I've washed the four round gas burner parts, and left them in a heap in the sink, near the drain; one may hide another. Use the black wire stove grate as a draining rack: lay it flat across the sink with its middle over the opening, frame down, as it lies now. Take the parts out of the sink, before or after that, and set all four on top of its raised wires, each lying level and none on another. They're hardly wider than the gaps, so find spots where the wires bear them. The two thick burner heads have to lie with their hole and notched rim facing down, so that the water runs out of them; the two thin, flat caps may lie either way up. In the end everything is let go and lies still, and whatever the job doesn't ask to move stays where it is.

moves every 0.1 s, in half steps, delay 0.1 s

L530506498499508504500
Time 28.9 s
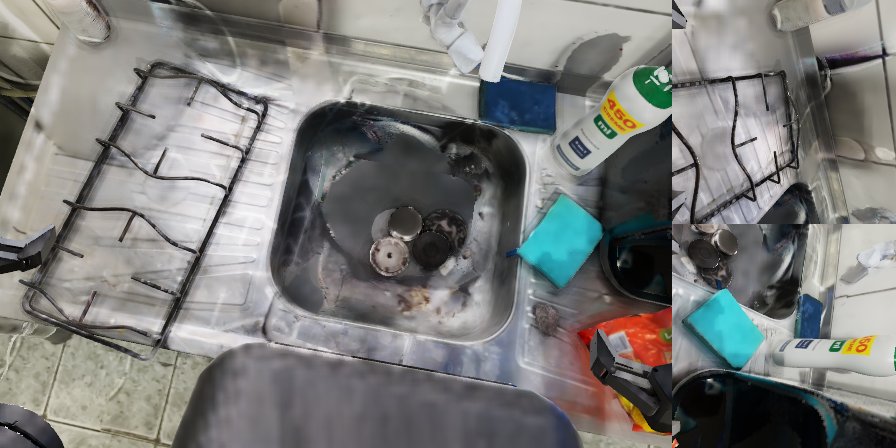C575 R593660264491558581600503509106e564628144 L410658301545556569583501444106e406629181

L560512497500514508500
L599518494498524511494
L621524492496530513494
L630524490497532515492
L630524488497532515495
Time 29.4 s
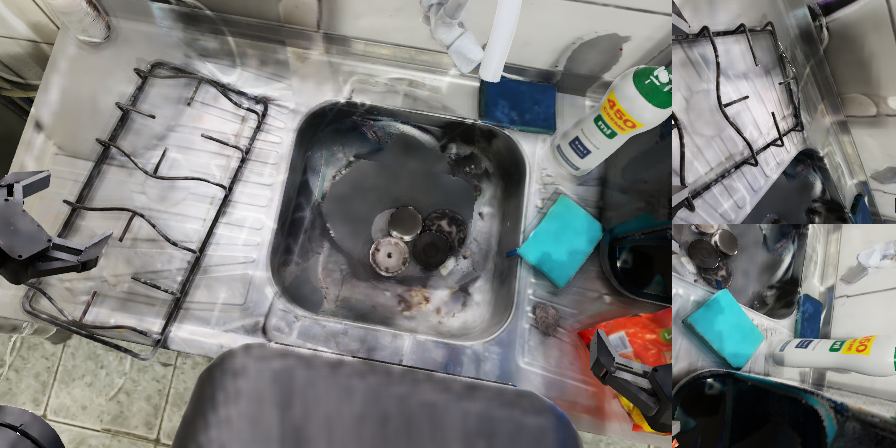C575 R593660264491558581600503509106e564628144 L430662300550562561572509432101e402627183

L632524488497532515494
L633522491497534515500
L633518491499534514494e442510617
L631516494501534514500
L633518493499534514494
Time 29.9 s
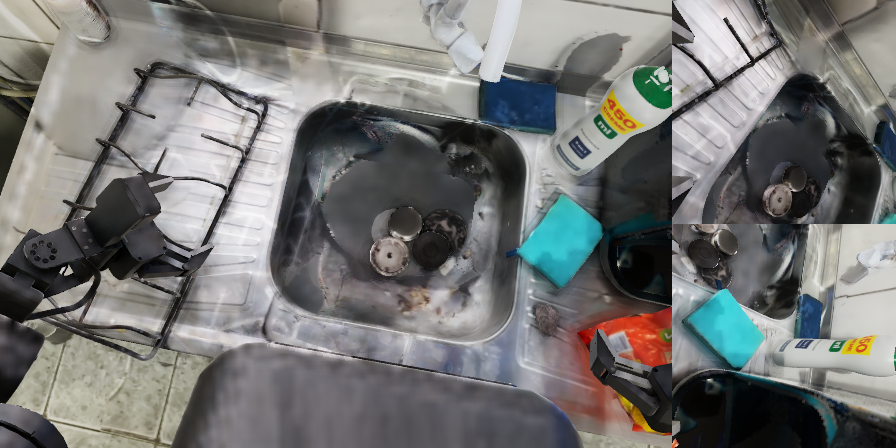C575 R593660264491558581600503509106e564628144 L462669298554571545550515415092e391628203

L632514498501534514500
L633510502503534514494
L629512504503534514500
L629520506503532514495
L625530507503530514500
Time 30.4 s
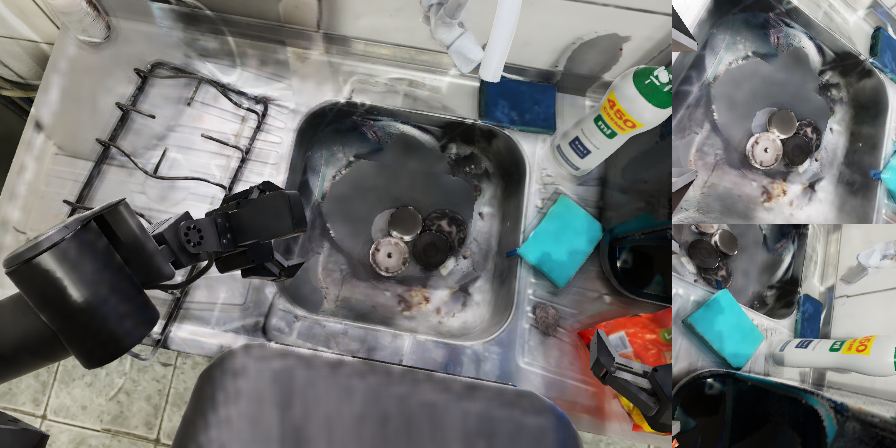C575 R593660264491558581600503509106e564628144 L493677295553580527523517404084e397638242

L621544504502528512500
L615554503502526512500
L606568501500524512500
L600574500500522510500
L596580500500520510500
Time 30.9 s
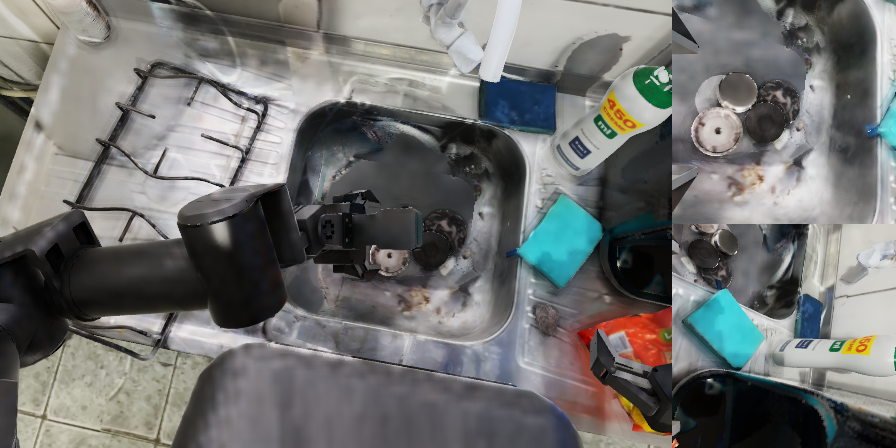C575 R593660264491558581600503509106e564628144 L521691295549586515499518402082e421642265

L595582498500520510500
L579566497500518510500
L561552499500514508500
L533524504501506504500
L511506502
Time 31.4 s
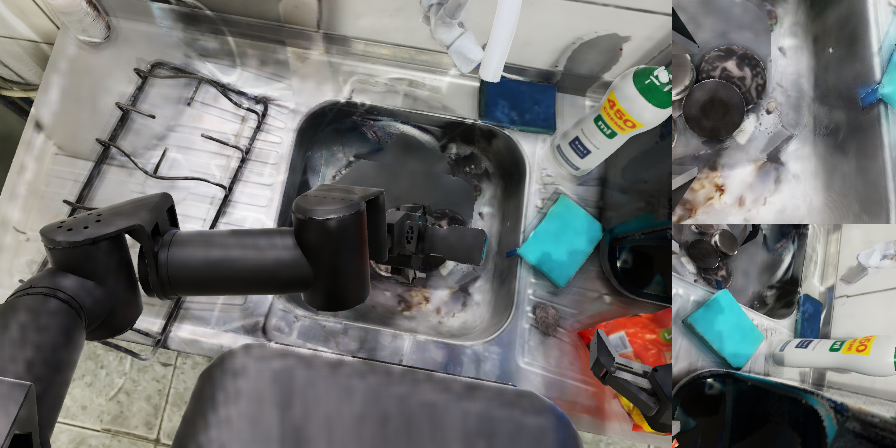C575 R593660264491558581600503509106e564628144 L540708294544589507483516403082e440643271

hold
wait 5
L509522502
L519542503498500502500
L520550498
L522546498
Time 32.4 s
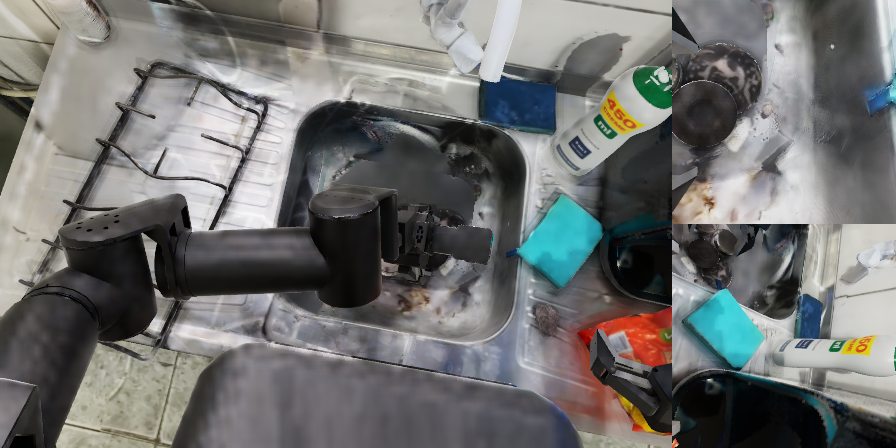C575 R593660264491558581600503509106e564628144 L543713295543590507483516403082e444644271

L518542499
L516538497
L507522497500500500494
L501510496500500500494
L501502496498502500488
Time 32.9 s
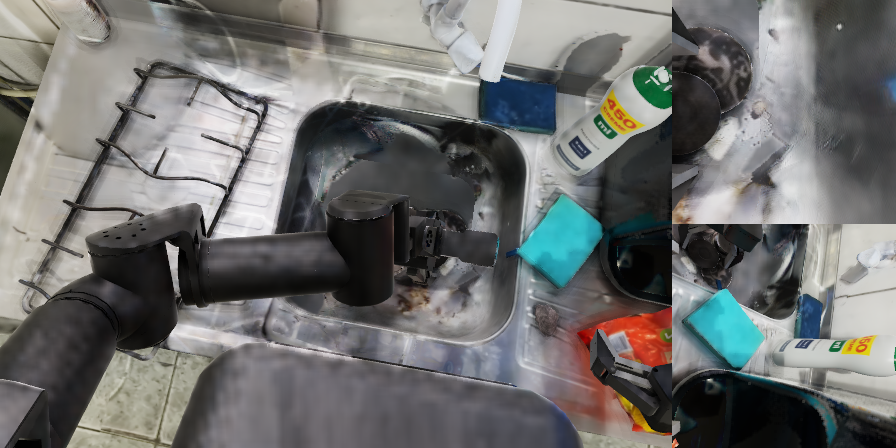C575 R593660264491558581600503509106e564628144 L547721296543590507483516403079e450645269

L499502496498500500488
L502500500500500500488
L500500500500500500488
L498502500500500500488
L498500500500500500488
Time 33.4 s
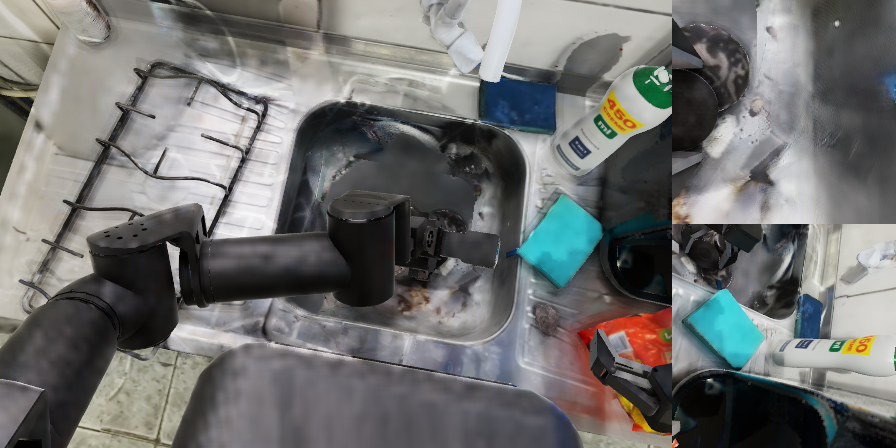C575 R593660264491558581600503509106e564628144 L547721295543590507482516403064e450645269

L498500500500500500494
L498500498500500500494
L498500498500500500494
L500500498500500500504
hold
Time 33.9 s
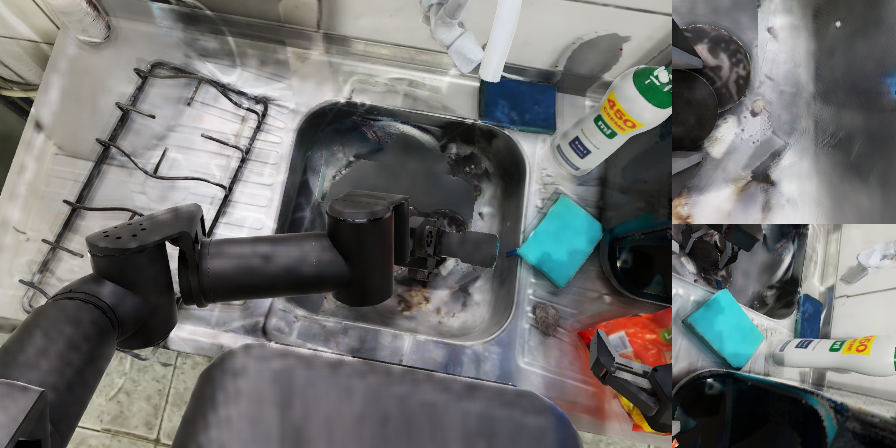C575 R593660264491558581600503509106e564628144 L547721295543590507482516403063e449645269

hold
L498470500
L494438501
L474410523500496498500
L447400541500492498500
L424402553500490500500
L420404552500490498500
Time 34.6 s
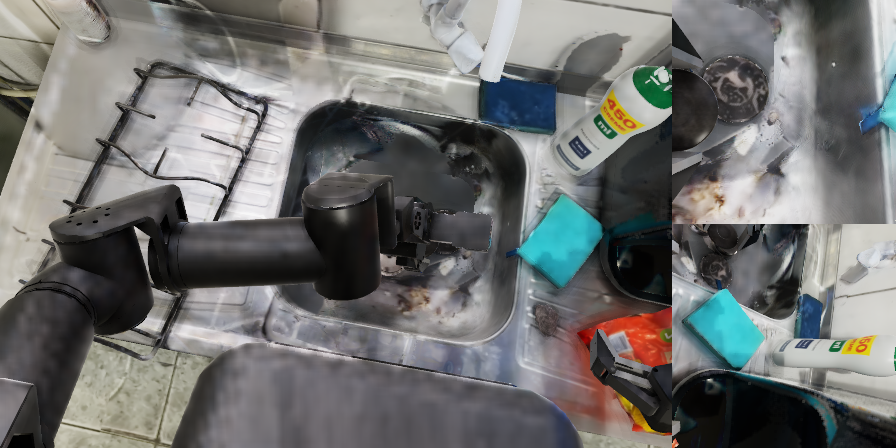C575 R593660264491558581600503509106e564628144 L538705298541591506486513402063e441641274

L417406554500490498500
L417408554500490500500
L413410559500488500500
L410414562500486500500
L403432567498484500500
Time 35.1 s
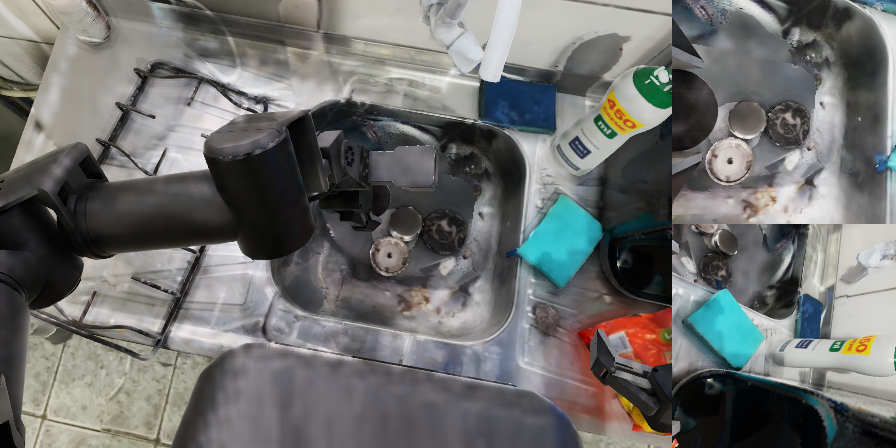C575 R593660264491558581600503509106e564628144 L516683310540591507495510401063e423632278

L399444572498484500500
L392462577498482502500
L391474581496480503500
L391484579494478503500
L391486581496478503500
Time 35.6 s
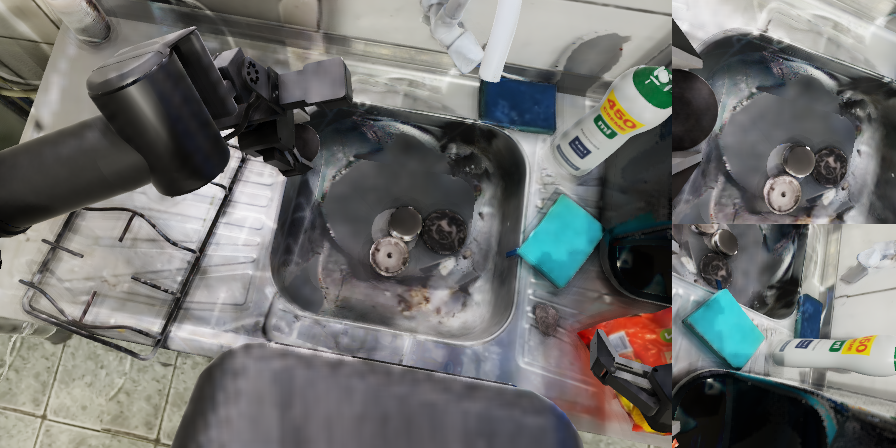C575 R593660264491558581600503509106e564628144 L490674326537592509509505401063e407622277

L391486579496478503500
L389486580496478503500
L389486580496478501500
L389486580494478501500
L418514560496484503500
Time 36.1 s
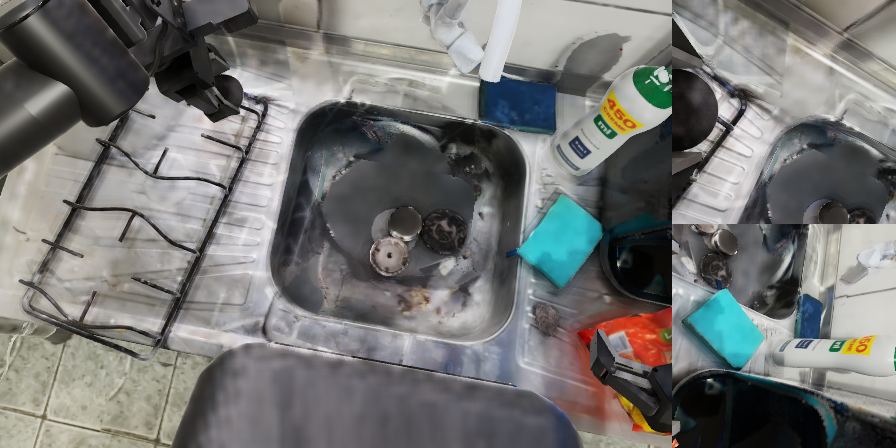C575 R593660264491558581600503509106e564628144 L463672345534594510527500404063e399615275

L449540542500490502500
L480550514
L496546501
L504522499
L502506500
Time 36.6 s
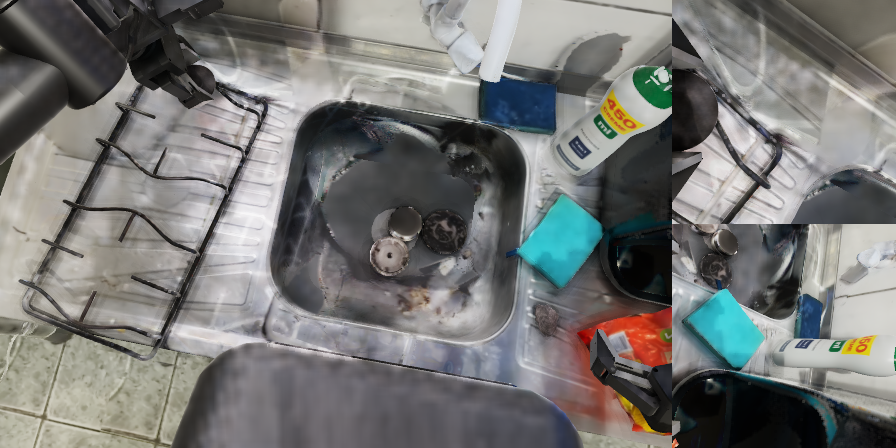C575 R593660264491558581600503509106e564628144 L453681352532594511533500406063e399616275

L503498504
L503498504
L502498502
L502496502
hold
L502498502500500500515
L502498502500500500515
L500498500500500500511
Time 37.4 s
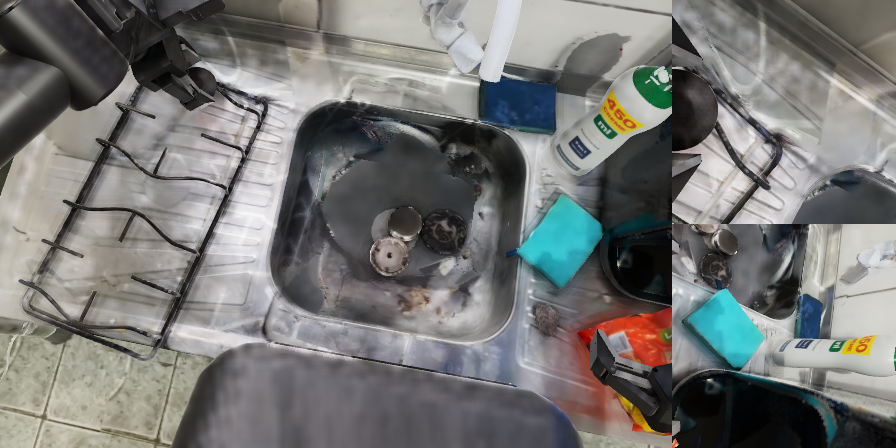C575 R593660264491558581600503509106e564628144 L454681352532594511533500406071e399617275

hold
hold
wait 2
L499472492500502498500
L499442484500504498500
L545454467503512495500
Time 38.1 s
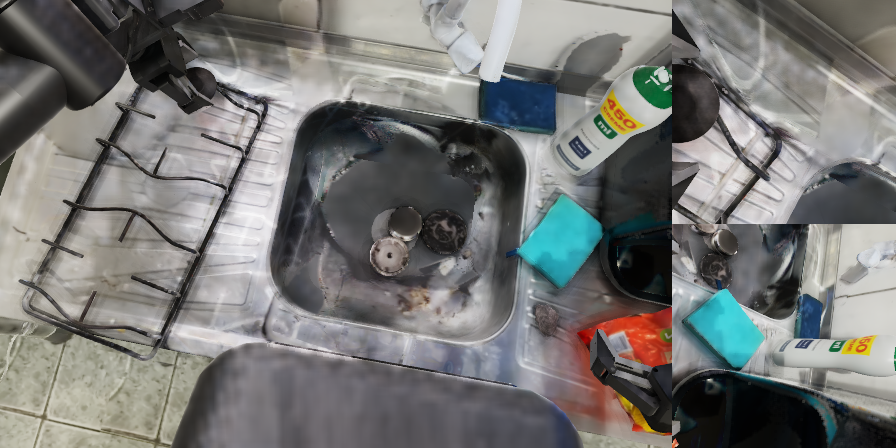C575 R593660264491558581600503509106e564628144 L454678350533594510532499405077e399616274

L594482450502520491500
L620508435500524490507
L622512434500522492507
L622512433499522492508
L624510432498524490505
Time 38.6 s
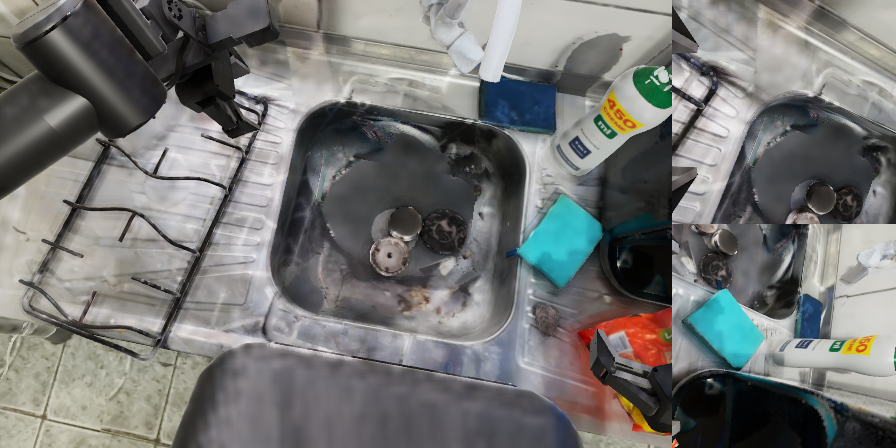C575 R593660264491558581600503509106e564628144 L477674338540591506517499401084e403620275

L620514433500524490506
L620518433500524492500
L620530435499520492505
L618540437499520492500
L611560441499516494500
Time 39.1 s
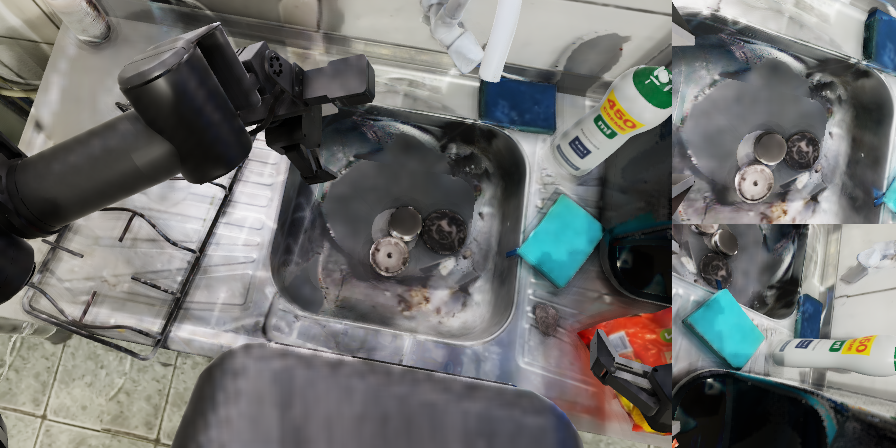C575 R593660264491558581600503509106e564628144 L507678323547588499498500400092e416628278

L604574446499514494500
L600586447497512494500
L594592450497510496500
L594592450498510498500
L592592450498510498500
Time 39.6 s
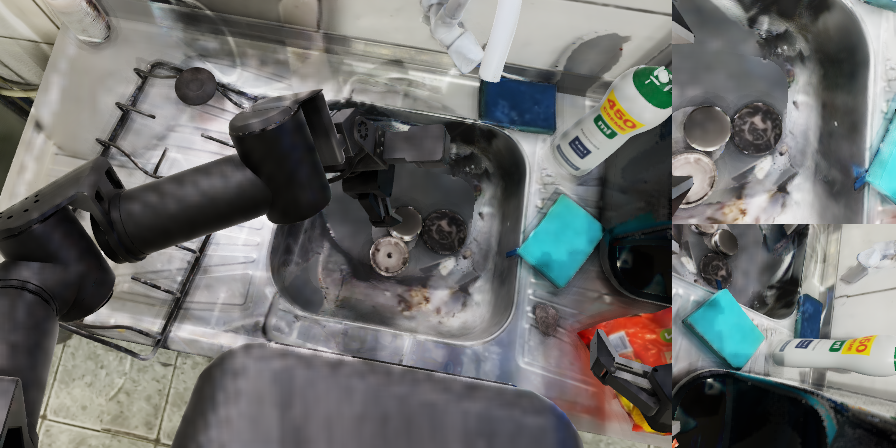C575 R593660264491558581600503509106e564628144 L532697312551586494487501401093e433638275

L577576457498510498500
L560562464498508498500
L533532482
L510514488
L502504498
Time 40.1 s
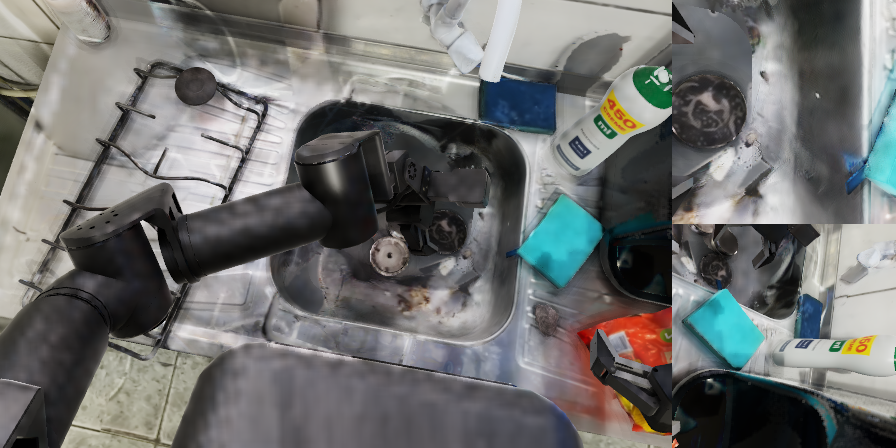C575 R593660264491558581600503509106e564628144 L547711305552585490481500402093e447643272

L502504498
L502502498
L501502496
L501502496
hold
hold
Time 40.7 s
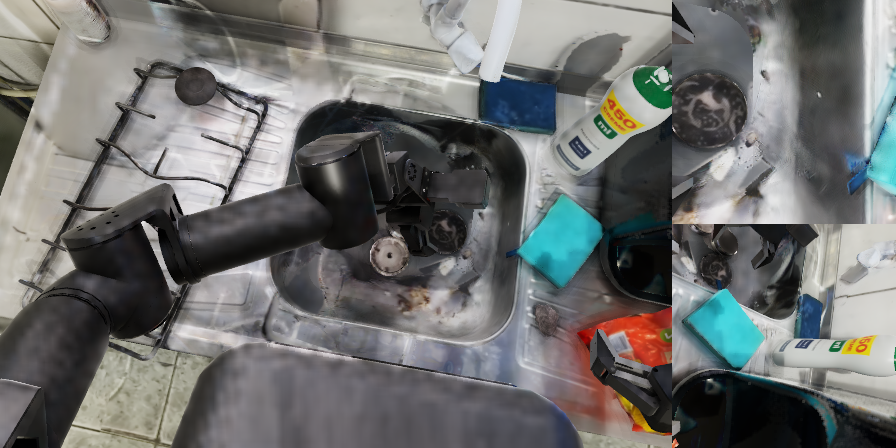C575 R593660264491558581600503509106e564628144 L547711305552585490481500402093e448643272

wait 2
L512520498
L524540496
L527548491
L525544491
L521538494
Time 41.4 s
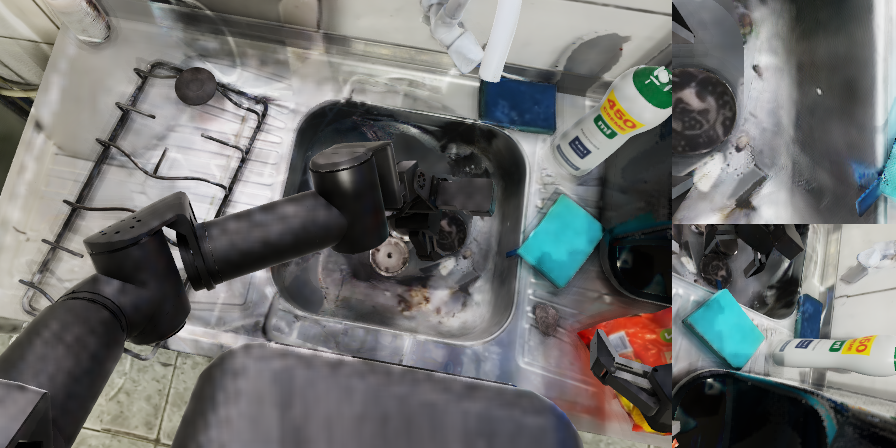C575 R593660264491558581600503509106e564628144 L551718304552585491481501402093e453644270

L517536495
L510520498498498500494e517494505
L502508500498498500494e504492509
L498498509502500502488
L495500507502500502488
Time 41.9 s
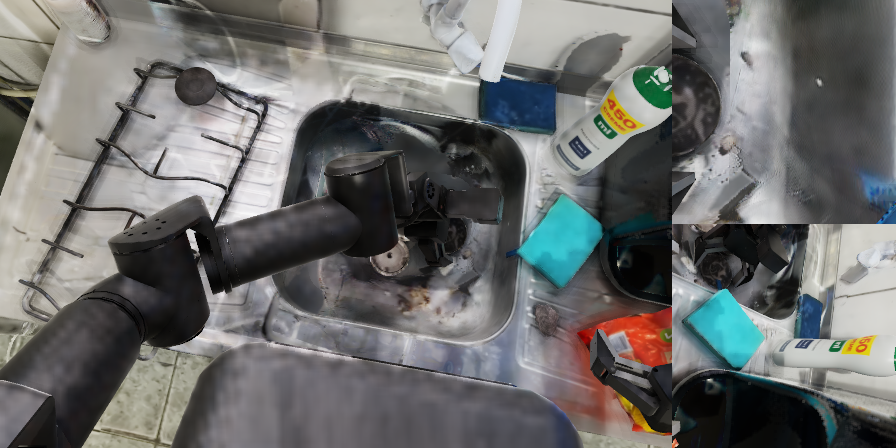C575 R593660264491558581600503509106e564628144 L555723302552585490482499402087e458644270

L497500505500500500488
L497500505500500500488
L496502503500500502488
L496502503500500502489
L496502501500500500494
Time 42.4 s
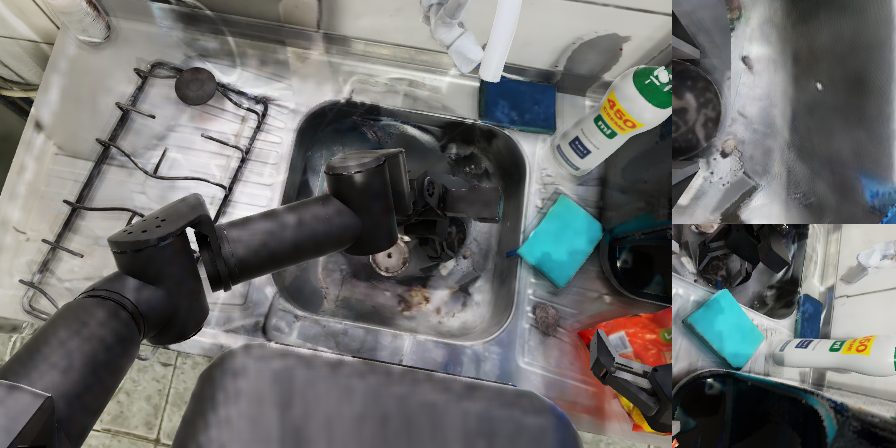C575 R593660264491558581600503509106e564628144 L555723303552585490481500402076e458643270

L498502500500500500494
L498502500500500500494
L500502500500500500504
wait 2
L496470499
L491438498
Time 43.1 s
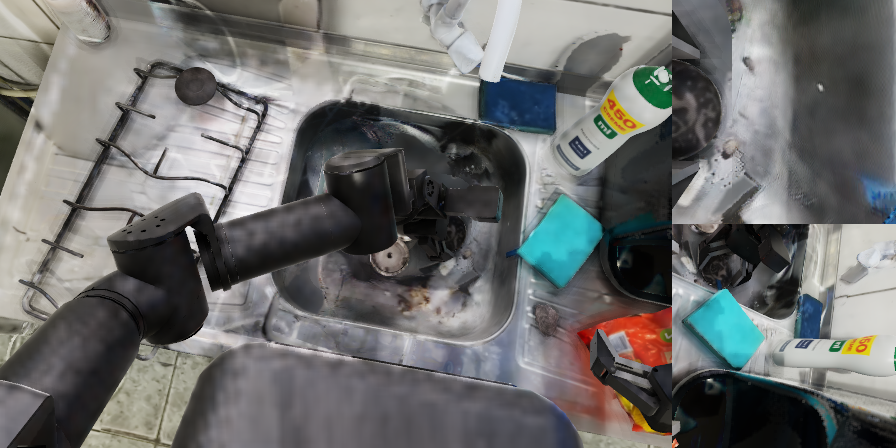C575 R593660264491558581600503509106e564628144 L554723303552585490482500402076e456643271

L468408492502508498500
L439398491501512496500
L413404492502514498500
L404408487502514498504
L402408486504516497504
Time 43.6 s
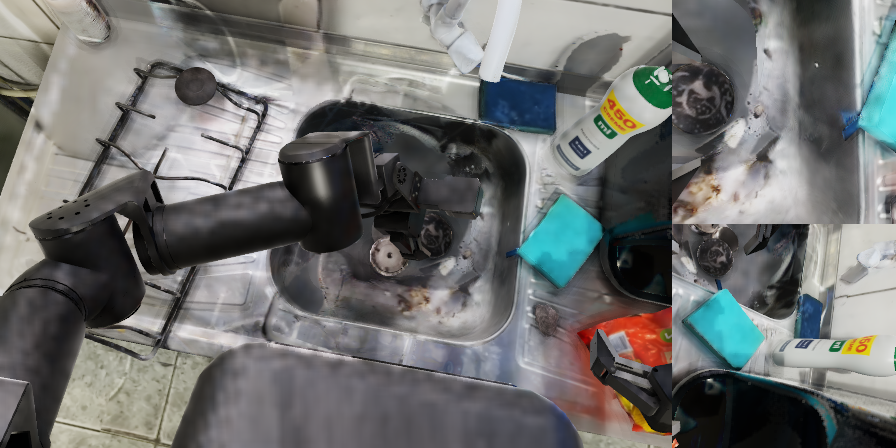C575 R593660264491558581600503509106e564628144 L539703299550585485474498404069e439640275

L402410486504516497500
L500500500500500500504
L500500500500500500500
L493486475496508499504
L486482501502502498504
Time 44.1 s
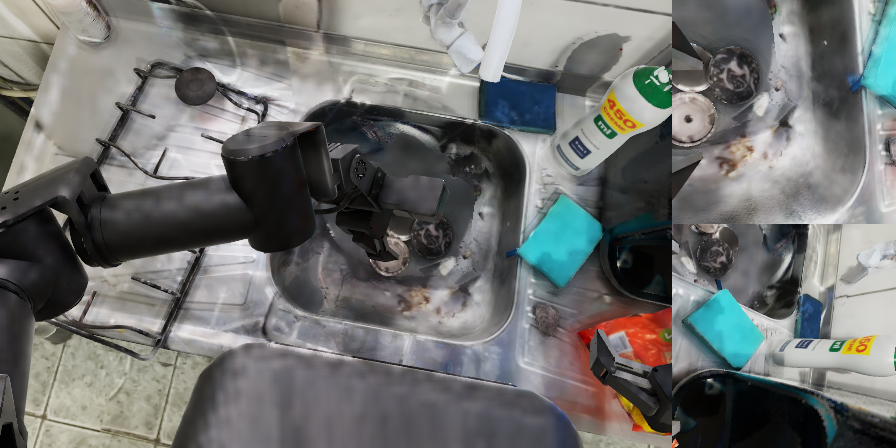C575 R593660264491558581600503509106e564628144 L527694296549585481467498406061e426636276

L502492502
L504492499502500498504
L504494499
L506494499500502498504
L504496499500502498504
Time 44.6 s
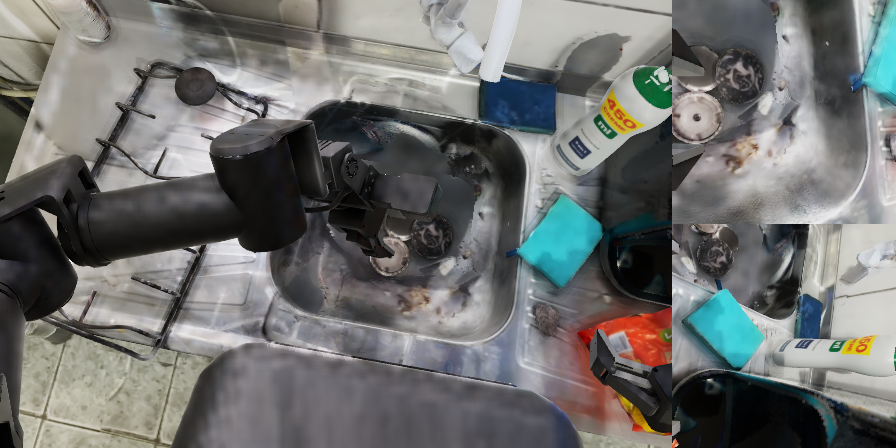C575 R593660264491558581600503509106e564628144 L526692296549585481467498406052e423635276

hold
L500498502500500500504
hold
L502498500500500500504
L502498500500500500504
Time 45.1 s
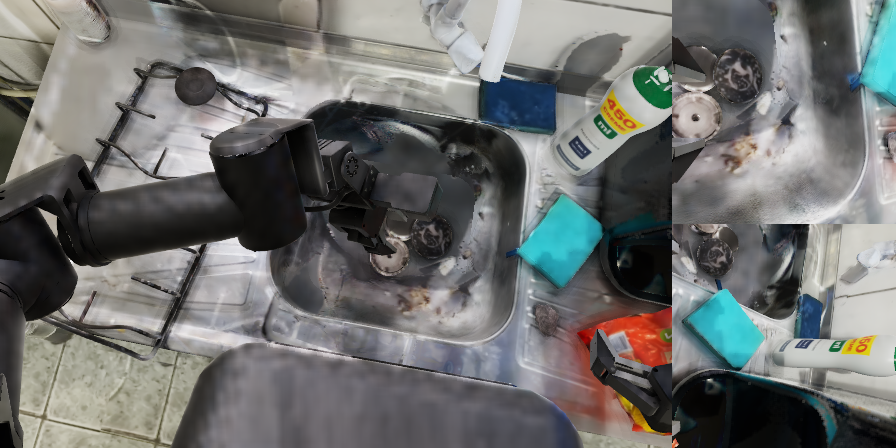C575 R593660264491558581600503509106e564628144 L526692296549585481467498406043e423635276

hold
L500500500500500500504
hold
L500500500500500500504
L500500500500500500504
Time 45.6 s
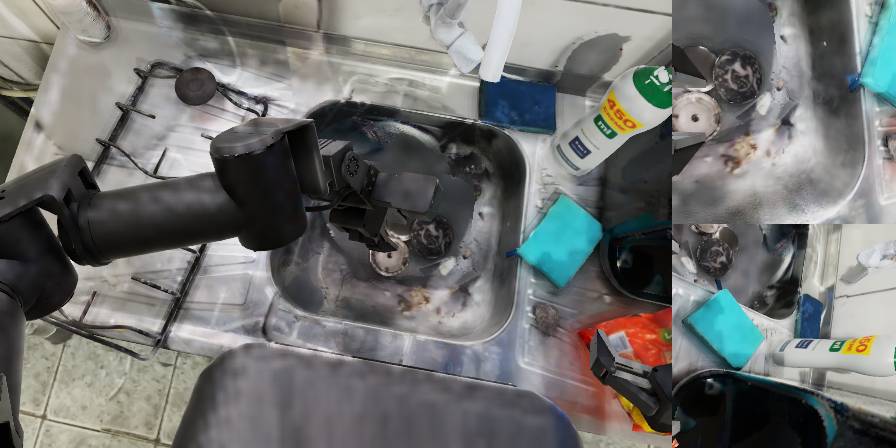C575 R593660264491558581600503509106e564628144 L526692296549585481467498406034e423635276

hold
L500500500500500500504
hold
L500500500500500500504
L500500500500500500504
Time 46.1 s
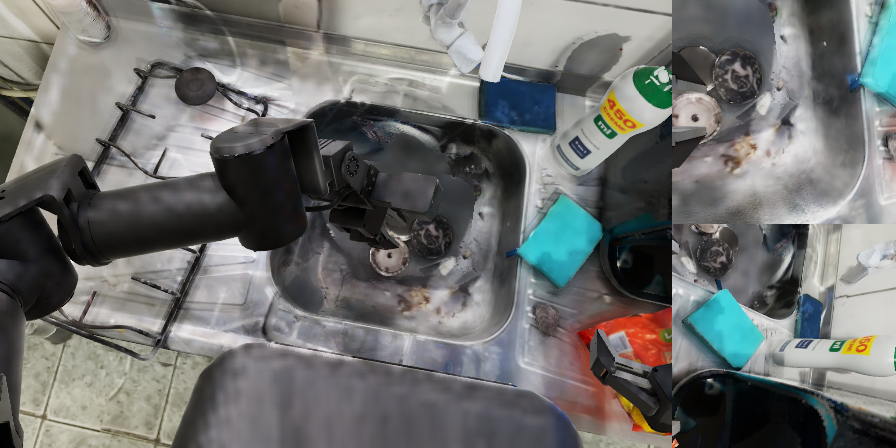C575 R593660264491558581600503509106e564628144 L526692296549585481467498406025e423635276

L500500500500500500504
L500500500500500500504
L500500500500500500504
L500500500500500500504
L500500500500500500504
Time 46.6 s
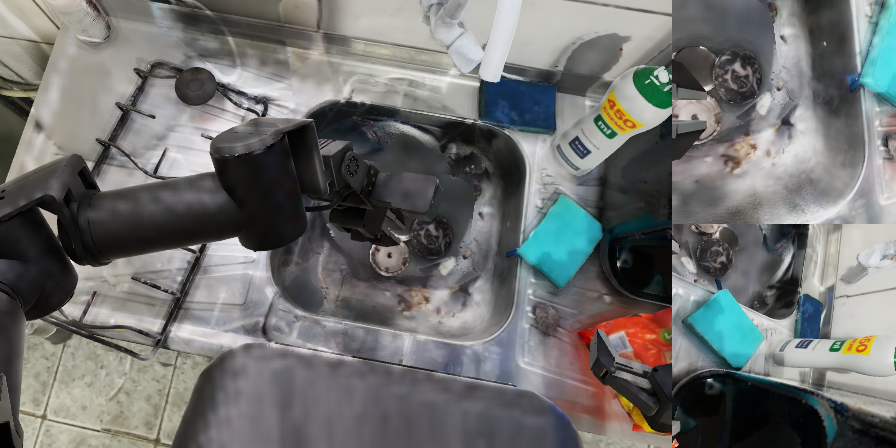C575 R593660264491558581600503509106e564628144 L526692296549585481467498406015e423635276

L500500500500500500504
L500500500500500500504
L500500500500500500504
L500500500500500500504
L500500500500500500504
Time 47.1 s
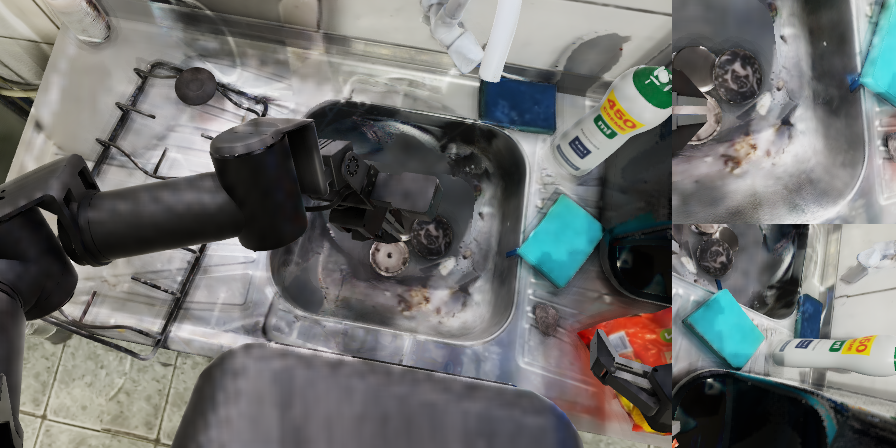C575 R593660264491558581600503509106e564628144 L526692296549585481467498406005e423635276

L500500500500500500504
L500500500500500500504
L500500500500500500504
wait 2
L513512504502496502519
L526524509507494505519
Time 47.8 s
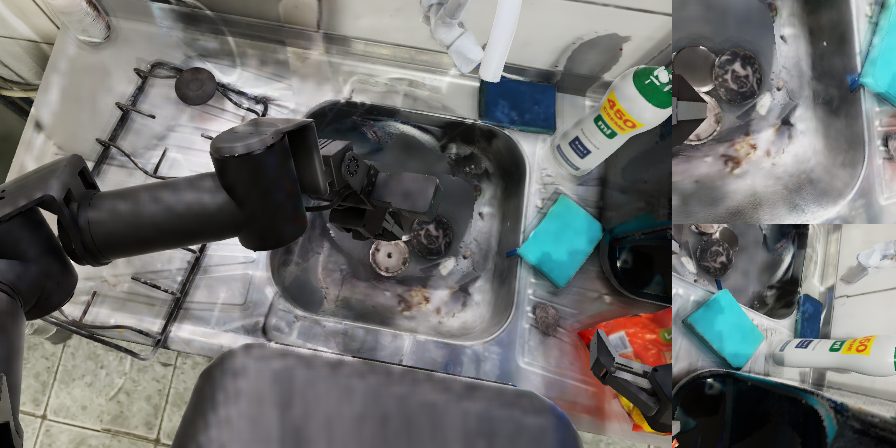C575 R593660264491558581600503509106e564628144 L527692297549585482467499406002e424635276

L532534506507494507533
L533534504505494505522
L532532508505492505532
L532534506505492507522
L533536502505492507532
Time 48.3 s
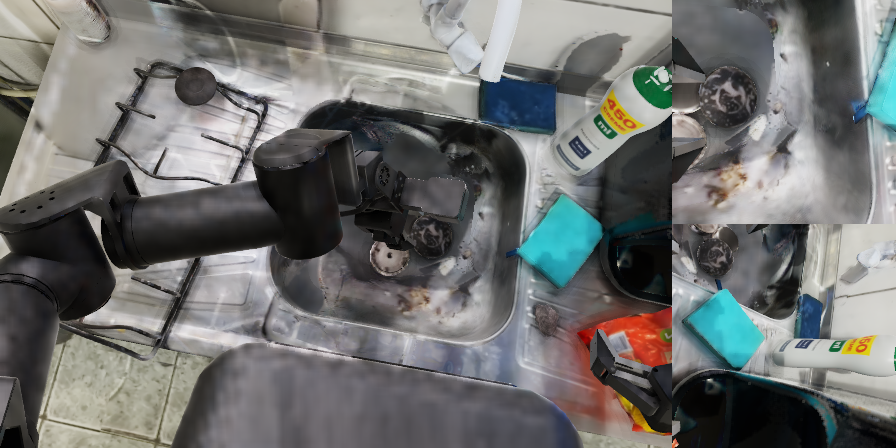C575 R593660264491558581600503509106e564628144 L535699300547588491474504404048e434638276

L533536504507492505522
L531536504507494505531
L529536503505494507521
L518522499503496504513
L505510495
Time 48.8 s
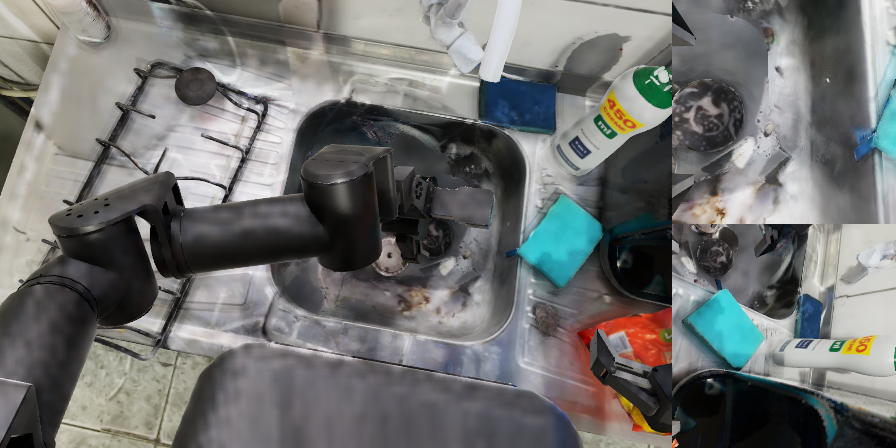C575 R593660264491558581600503509106e564628144 L543706302543590499480509402092e444641275

L497508496
L496506499
L496504501
L496504501
L498504500
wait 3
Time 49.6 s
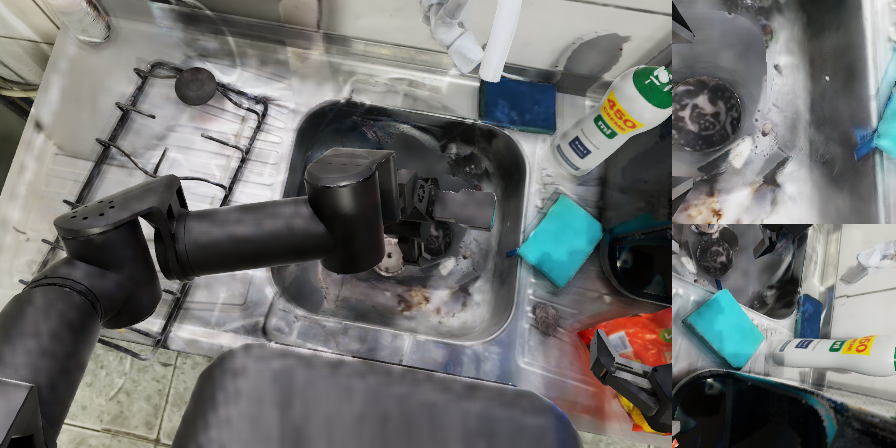C575 R593660264491558581600503509106e564628144 L543707302543590499480509402094e446641274

hold
L508522499
L518542497
L521550492
L521548494
L518540497
L517536495
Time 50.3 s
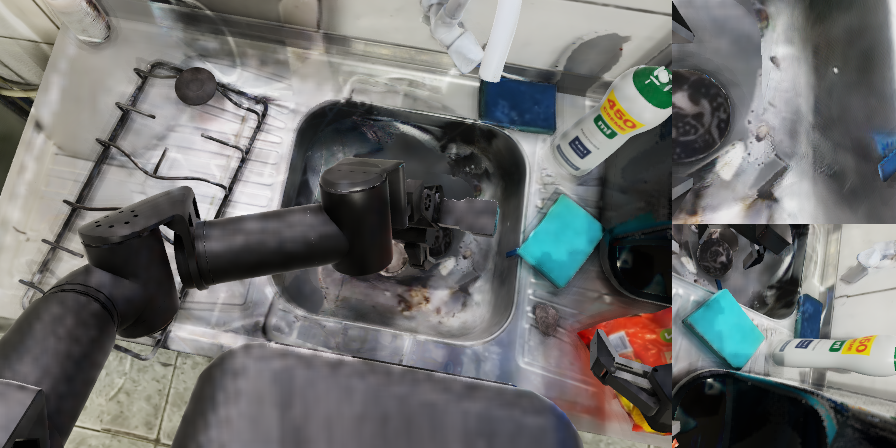C575 R593660264491558581600503509106e564628144 L547717302543590500480509402094e450643272

L511520496500500502494
L506506497500500502494
L504498499500500500488
L502498502500500500488
L500498502500500500488
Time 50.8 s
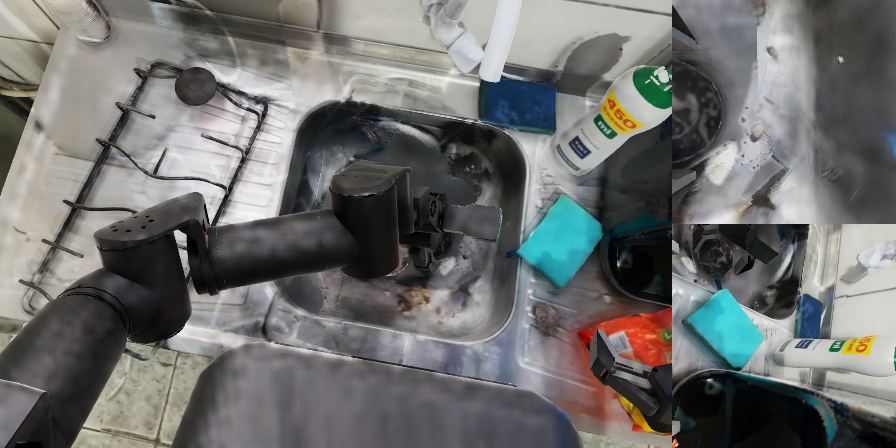C575 R593660264491558581600503509106e564628144 L548721301542591500480509402083e453644271

L502498502500500500488
L502496502500500500488
L502498500500500500489
L500498500500500500494
L502498500500500500494
